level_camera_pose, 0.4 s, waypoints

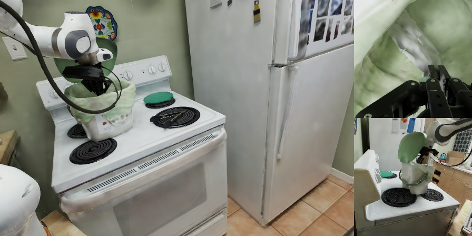R -381 253 838, -14 96 25, -97 -18 15, 9. Camera 434, -6 43 90, 99 13 0
R405563460486596525403482515009

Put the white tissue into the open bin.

R404568462489596526403484518000
